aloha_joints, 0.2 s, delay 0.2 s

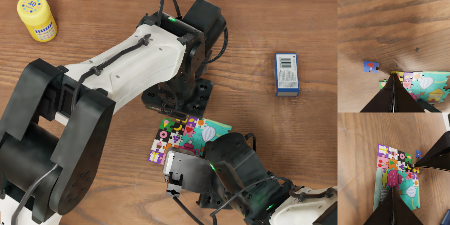R joints 43 104 29 33 2 -44, 281 12 15, 55 49 -68, 83 -21 52, 0. L joints -29 127 91 -53 0 -13, 365 47 16, 2 -1 -100, -27 -96 0, 0. Camera 5 1 850, 39 7 -92, 6 -100 -5
[-0.505, 2.217, 1.583, -0.920, -0.001, -0.232, 0.00, 0.758, 1.820, 0.505, 0.570, 0.027, -0.767, 0.00]

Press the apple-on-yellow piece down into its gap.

[-0.506, 2.167, 1.563, -0.933, 0.030, -0.234, 0.00, 0.756, 1.853, 0.482, 0.540, 0.024, -0.769, 0.00]
